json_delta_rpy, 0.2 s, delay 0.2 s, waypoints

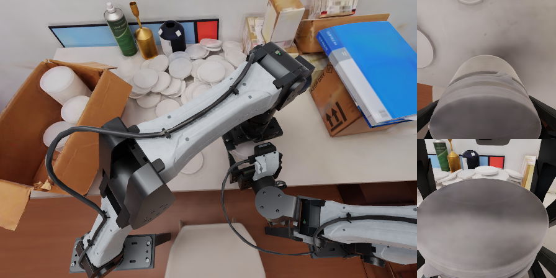R 231 -47 96, 93 25 -25, 26 -97 0, 88. L 247 -43 126, -3 1 -100, 26 -97 -2, 88. Camera 57 64 590, 40 -2 -92, -5 -100 1

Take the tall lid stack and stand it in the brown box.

{"right": {"position": {"x": -0.3, "y": -0.2, "z": -1.4}, "rotation": {"roll": -0.1, "pitch": 0.8, "yaw": 0.2}, "grip": 1.00}, "left": {"position": {"x": 0.7, "y": -1.9, "z": -1.2}, "rotation": {"roll": -0.8, "pitch": -0.1, "yaw": 0.4}, "grip": 0.78}}
